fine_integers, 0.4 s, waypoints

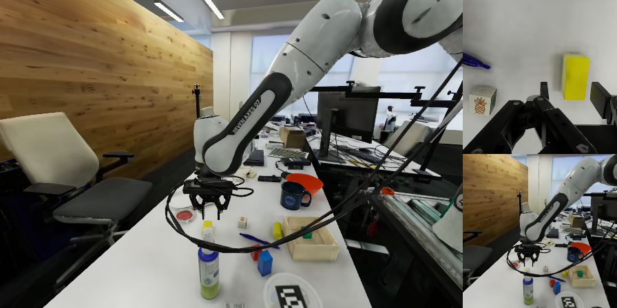R 677 -7 75, -1 0 -100, 97 25 -1, 49. Camera 481 467 486, 24 -91 -33, -96 -26 1
67694,-694,7515,-19188,-24738,86,4939

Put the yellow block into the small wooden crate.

69181,-609,6248,-19503,-24603,91,4929
